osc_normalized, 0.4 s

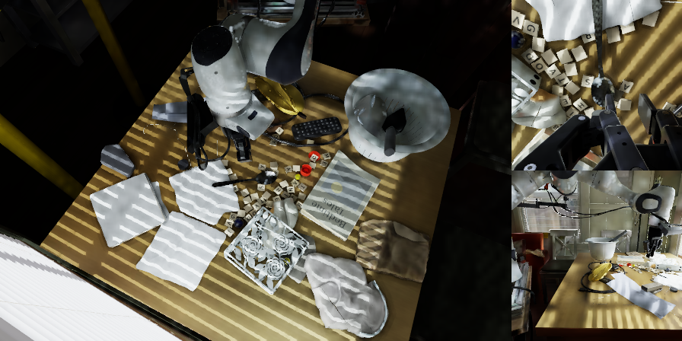R 733 -184 123, 2 14 -99, -100 -7 -3, 29. Camera 1143 -170 834, -45 1 -89, 1 100 0

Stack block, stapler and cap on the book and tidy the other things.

[0.065, -0.009, -0.055, -0.009, -0.009, 0.051, 0.32]
